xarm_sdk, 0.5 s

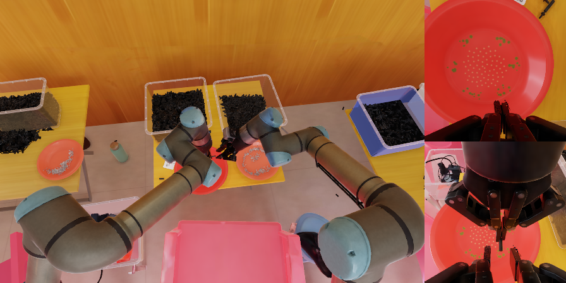R 599 -32 122, 0 57 -82, 100 0 0, 27. L 601 14 99, 0 -17 -98, 100 0 0, 4. Camera 123 31 1129, 47 -3 -88, -7 -100 0
right.set_servo_cartesian([599.0, -31.6, 122.3, -179.7, -35.0, 89.9])
right.set_gripper_position(262)
left.set_servo_cartesian([601.0, 14.5, 99.4, -179.8, 10.1, 90.0])
left.set_gripper_position(39)

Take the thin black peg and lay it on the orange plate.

right.set_servo_cartesian([601.0, -22.1, 103.3, -179.8, -34.9, 89.9])
right.set_gripper_position(187)
left.set_servo_cartesian([601.0, 14.4, 99.5, -179.8, 10.1, 89.9])
left.set_gripper_position(1)
